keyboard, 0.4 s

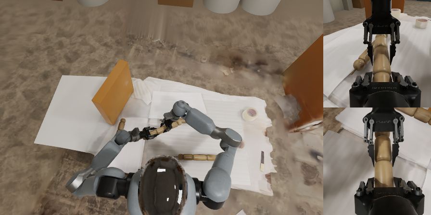R 8 1246 434, -40 90 -17, -40 0 92, 48. L -30 1243 417, 76 56 34, 40 1 -92, 48. Camera 1360, 0 89 45, 100 0 0

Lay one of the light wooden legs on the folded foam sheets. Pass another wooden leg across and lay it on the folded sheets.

R> d6 r16 w3 z28 L> a3 f3 j1 x43
